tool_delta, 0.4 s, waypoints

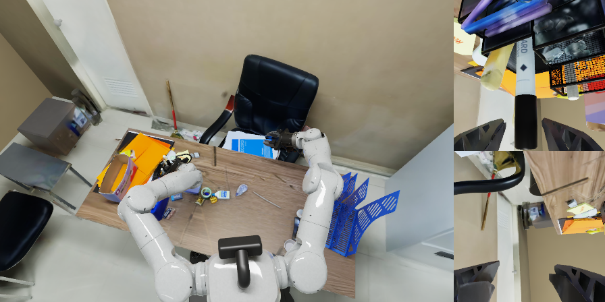R 183 1050 757, -77 48 41, -52 -9 -85, 47. L -333 1149 668, -59 55 59, -71 -1 -70, 30. Camera 1284, -2 84 54, 100 2 0

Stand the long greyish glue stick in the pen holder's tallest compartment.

R500500500500500500501 L482495460499505499501
